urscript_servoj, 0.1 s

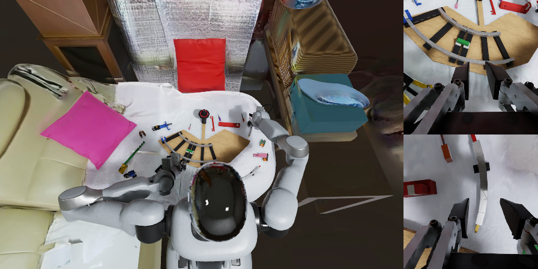R joints 7 58 -71 44 122 -35 26, 679 -342 73, 33 -6 -94, -22 -97 -1, 43. L joints 20 -21 52 -141 -97 4 -58, 361 135 255, 62 -25 -74, -11 -97 23, 24. Camera -80 34 1396, 47 -1 -88, -2 -100 -1
servoj([0.1187, 1.0106, -1.2379, 0.7607, 2.1228, -0.6042, 0.4452]) # right
rq_move(144) # right
servoj([0.3480, -0.3596, 0.8992, -2.4528, -1.6905, 0.0750, -1.0093]) # left
rq_move(193) # left

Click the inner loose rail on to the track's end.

servoj([0.1189, 1.0106, -1.2379, 0.7607, 2.1241, -0.6031, 0.4452]) # right
rq_move(145) # right
rq_move(192) # left
